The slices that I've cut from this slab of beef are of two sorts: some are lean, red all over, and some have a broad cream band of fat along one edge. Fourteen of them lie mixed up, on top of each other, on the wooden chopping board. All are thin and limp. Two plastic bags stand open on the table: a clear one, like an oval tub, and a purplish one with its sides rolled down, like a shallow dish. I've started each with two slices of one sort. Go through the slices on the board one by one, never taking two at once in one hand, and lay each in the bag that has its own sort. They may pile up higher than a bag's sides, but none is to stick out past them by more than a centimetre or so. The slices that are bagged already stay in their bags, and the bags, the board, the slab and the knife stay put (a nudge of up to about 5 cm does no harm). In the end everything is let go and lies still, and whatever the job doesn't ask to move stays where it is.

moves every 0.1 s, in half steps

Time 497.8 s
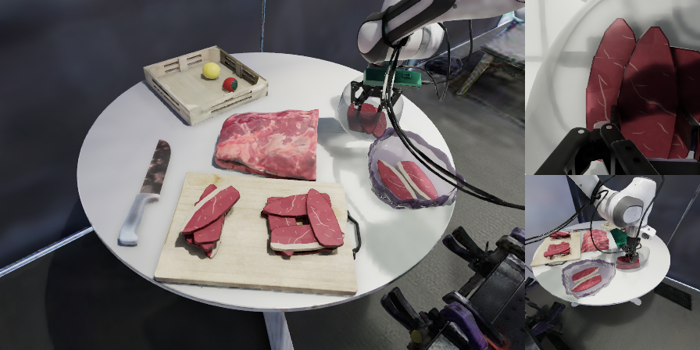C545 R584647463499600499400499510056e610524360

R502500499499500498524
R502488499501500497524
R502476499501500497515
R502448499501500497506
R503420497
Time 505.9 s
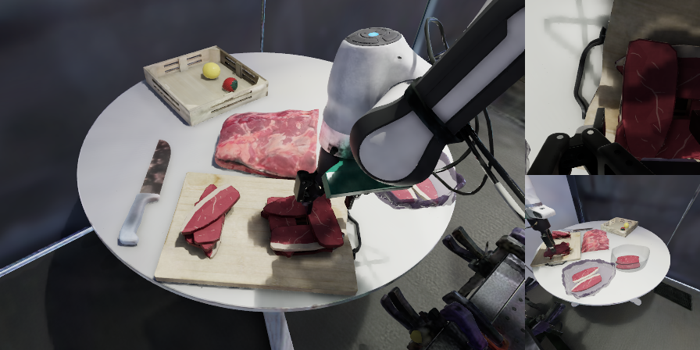C545 R538634361500600498402500480080e599481315

R490536501
R490536501
R488536502
R489536504
R489530504
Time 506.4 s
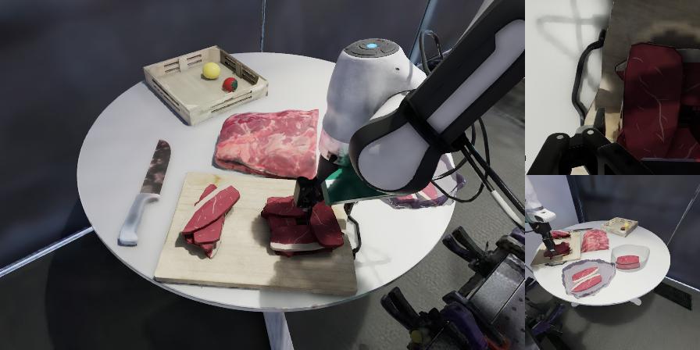C545 R538637361500600498402500480080e597483317

R489524506
R487520506
R487516506
R489516506
R489516506
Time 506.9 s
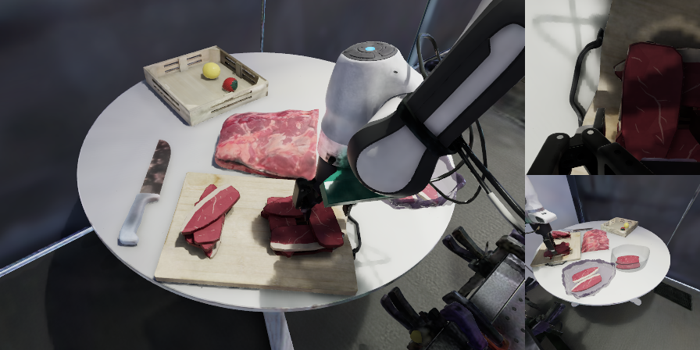C545 R538638361500600498402500480080e597484317

R491516505
R495512504
R498508505
hold
hold
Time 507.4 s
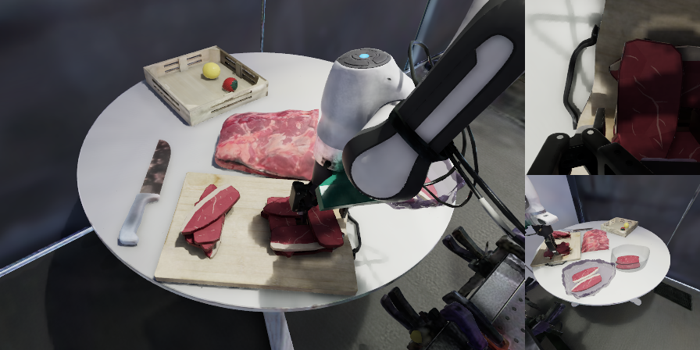C545 R536640361500600499402500481080e595485318

R502496499
R501496497
R501496497
R501496497
R503496497
R504496499
R504496499
R504496499
R504496499
R504496499
R503496497
R503496497
R503496497
R503498497
R503498497
hold
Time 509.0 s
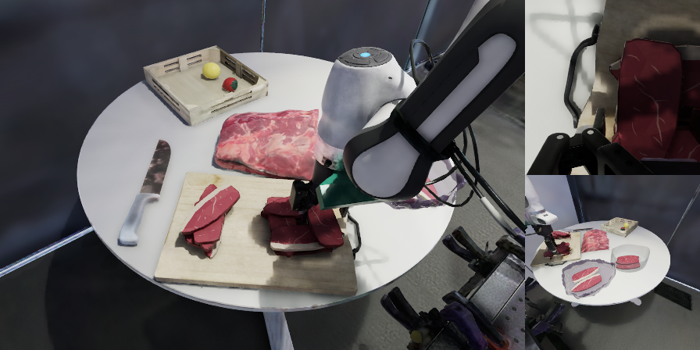C545 R537640361500600499402500481080e595485318

hold
hold
hold
hold
R500502500500500500460
R500500500500500500460
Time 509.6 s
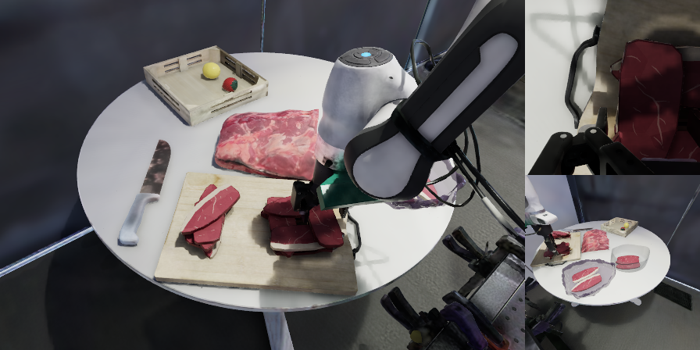C545 R537640361500600499402500481071e595485318

R500500500500500500460
R498500501500500500461
R500502500499500498471
R500502500499500498471
R500502500499500498471
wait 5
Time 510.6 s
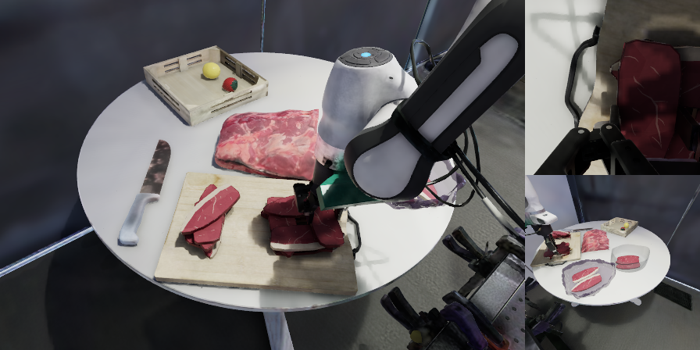C545 R537640361500600499402500481056e595485318

hold
hold
R498500501
R498490501
R498478501
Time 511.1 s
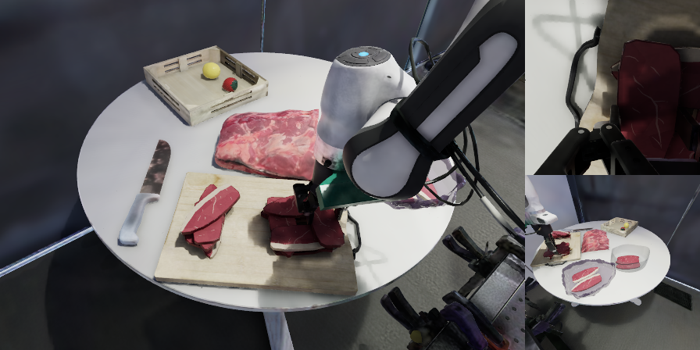C545 R537640361501600499402501480056e596484317

R499448503
R499420503
R500398506
R503388509
R510388518
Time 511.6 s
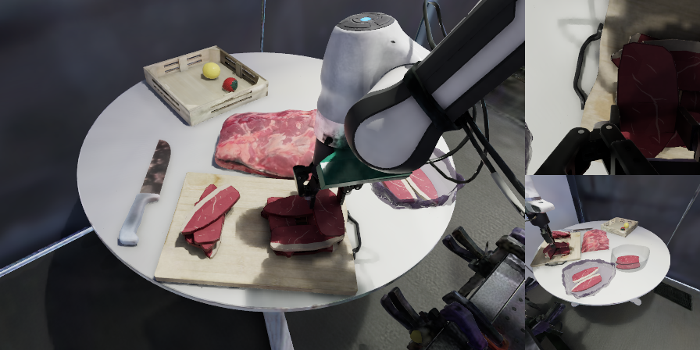C545 R536627362502600499402502481056e601479313

R517392524501502504490
R526404538
R530416551501504504490
R535432564
R536446574499502504490
